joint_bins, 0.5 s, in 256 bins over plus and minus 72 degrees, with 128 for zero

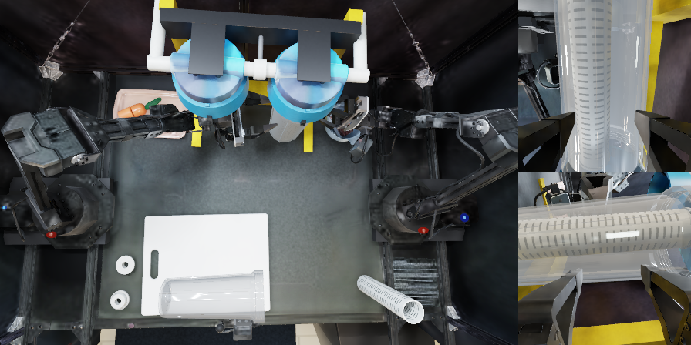R joints -76 17 53 -72 -86 -70, 259 -188 158, 8 100 2, 2 -2 100, 61. L joints 35 31 21 33 -58 160, 250 -71 152, 13 -99 -1, 99 13 0, 61. Camera -7 0 856, 14 -5 -99, -1 -100 5

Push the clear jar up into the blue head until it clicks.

129 122 129 131 128 131 255 128 123 129 128 128 126 255
